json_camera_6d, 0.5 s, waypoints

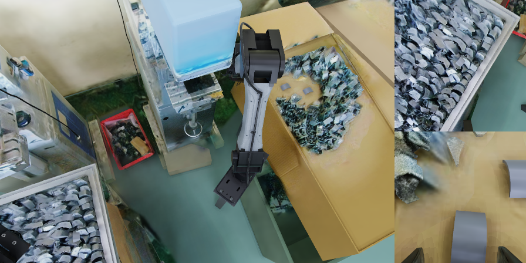R 273 -209 1023, 74 -1 67, 36 85 -39, 46. L -371 231 455, -36 11 93, 60 -73 32, 98. Camera 808, 1 -39 -92
{"right": {"position": [0.273, -0.209, 1.023], "rotation": [0.567, -0.529, -0.631, 0.361, 0.848, -0.387], "gripper": 0.046}, "left": {"position": [-0.371, 0.231, 0.455], "rotation": [-0.714, -0.672, -0.197, 0.603, -0.733, 0.316], "gripper": 0.098}}

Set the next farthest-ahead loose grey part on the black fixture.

{"right": {"position": [0.289, -0.205, 1.028], "rotation": [0.565, -0.466, -0.681, 0.256, 0.884, -0.392], "gripper": 0.046}, "left": {"position": [-0.371, 0.230, 0.454], "rotation": [-0.713, -0.672, -0.198, 0.602, -0.733, 0.316], "gripper": 0.098}}
